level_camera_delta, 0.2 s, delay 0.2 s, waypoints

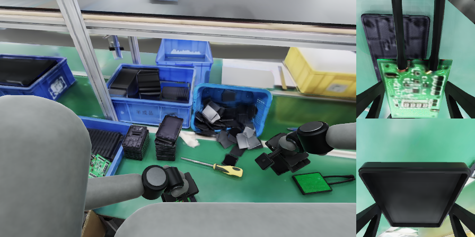R 385 558 341, 32 94 12, -38 1 92, 80. L -1 630 240, -5 99 11, -91 0 -41, 70. Base. Camera 694, 0 71 70, 100 0 0

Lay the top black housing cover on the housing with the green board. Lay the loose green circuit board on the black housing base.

R550520490501511500459 L520500495500497500459 B500500500
